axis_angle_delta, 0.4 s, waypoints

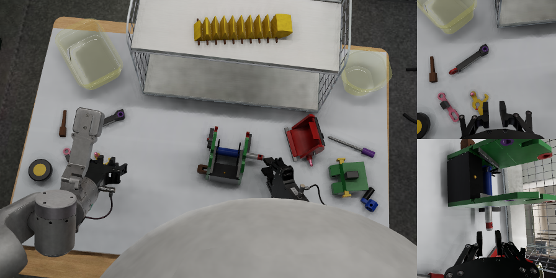R 374 -60 44, 73 46 -50, 57 -3 82, 19. L 340 264 80, 60 -3 -80, -4 -100 0, 16. Camera 96 34 1021, 32 4 -95, 11 -99 0

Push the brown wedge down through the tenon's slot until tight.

right position: 0.0 0.0 0.1; rotation: 0.25 -0.82 -0.52 0.1; gripper: 2.0
left position: 2.6 11.7 -3.8; rotation: 0.05 -0.92 0.39 24.5; gripper: 1.7
